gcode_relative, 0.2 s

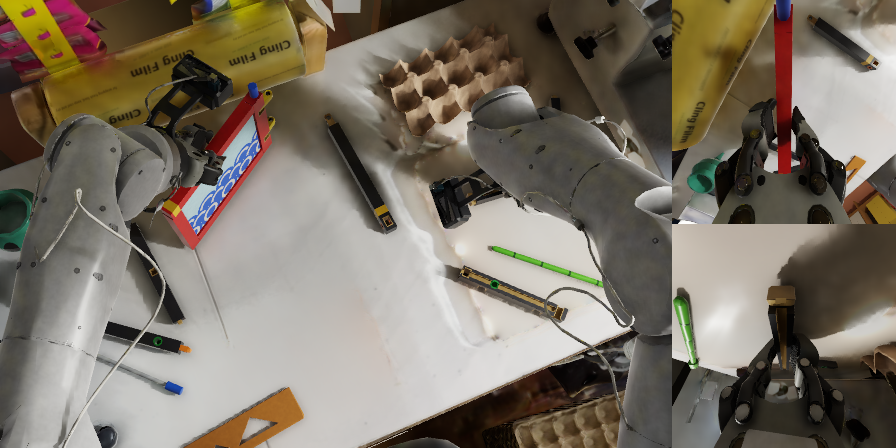R 459 -403 13, -2 -26 -97, 100 -9 1, 19. L 617 9 159, 28 -41 -87, -82 -57 0, 19. Camera 200 2 1063, 28 -12 -95, -39 -92 0

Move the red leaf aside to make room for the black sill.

T1 G91 G1 X0.0 Y0.0 Z0.0 A0.0 B0.0 C0.0 S3.7
T2 G91 G1 X0.5 Y-0.1 Z-0.1 A0.0 B0.0 C0.0 S4.6
